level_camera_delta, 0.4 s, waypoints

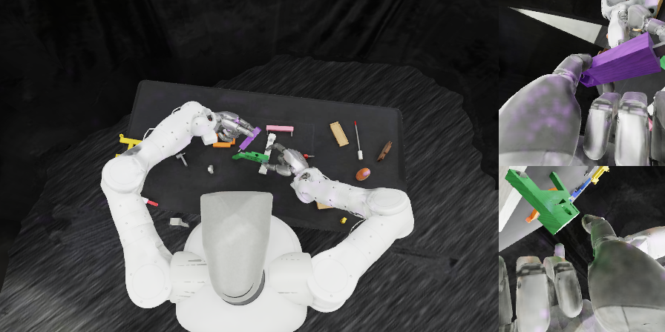R 64 1171 396, -84 51 20, -22 2 -97, 45, tips -49 -69 200, -48 -125 201, -24 -78 98, -3 -82 92, 18 -87 80. L 1 1045 443, 84 16 -53, 13 88 47, 30, tips -45 74 197, -45 114 198, -25 75 101, -5 78 96, 15 80 86. Camera 1288, -1 96 30, 100 1 0

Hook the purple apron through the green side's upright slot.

R500506504498503501499 L502574545461462502470l500500500
